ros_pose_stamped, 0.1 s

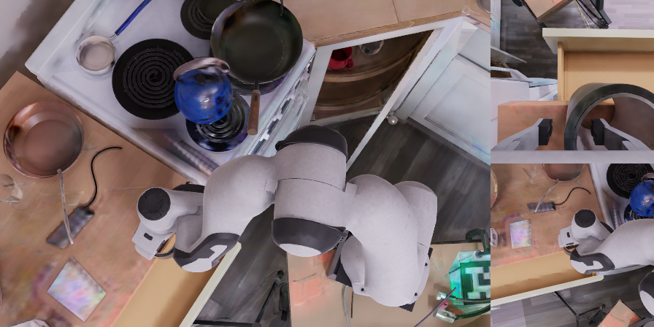R 496 119 43, 0 0 -100, 18 98 0, 45. Camera 233 260 1569, 9 -23 -97, -92 -38 0
pose: {position: {x: 0.4964, y: 0.1186, z: 0.0429}, orientation: {x: 0.091, y: 0.996, z: 0.002, w: 0.001}}
gripper: {position: 0.0451}

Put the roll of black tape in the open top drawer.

pose: {position: {x: 0.4933, y: 0.1177, z: 0.0449}, orientation: {x: 0.091, y: 0.996, z: 0.001, w: 0.000}}
gripper: {position: 0.0455}
